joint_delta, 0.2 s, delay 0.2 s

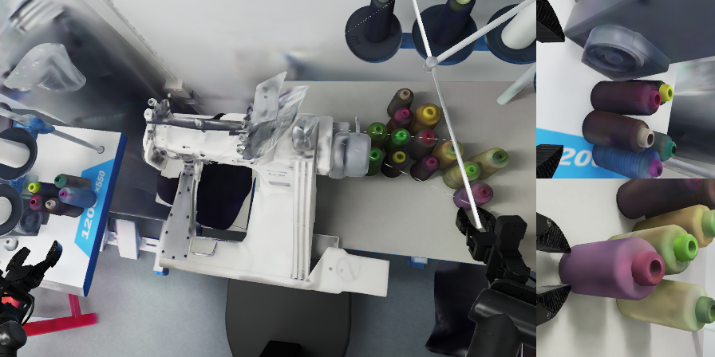R joints 11 -36 -23 -79 -17 29 32, 407 -576 24, 70 4 -72, 5 -100 0, 36. L joints 40 44 34 -74 48 7 -24, 267 715 72, 78 18 -60, 23 -97 0, 105. Camera 296 -195 1051, 19 18 -97, 5 -98 -17

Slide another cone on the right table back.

R379501574558520527478499 L500500500500500500500501
